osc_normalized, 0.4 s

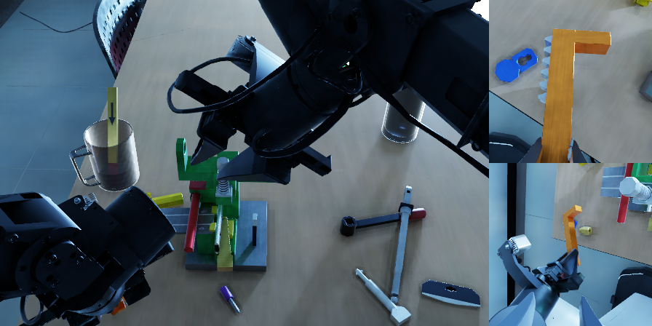R 327 8 262, 19 61 -77, 6 -79 -61, 29. L 292 134 85, 51 14 -85, 53 -83 18, 18. Camera -58 -41 600, 75 3 -65, 5 -100 0

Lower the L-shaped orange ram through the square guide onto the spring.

[-0.007, 0.006, -0.010, -0.003, 0.012, 0.008, 0.29, -0.017, 0.233, 0.105, -0.276, -0.013, -0.170, 1.00]
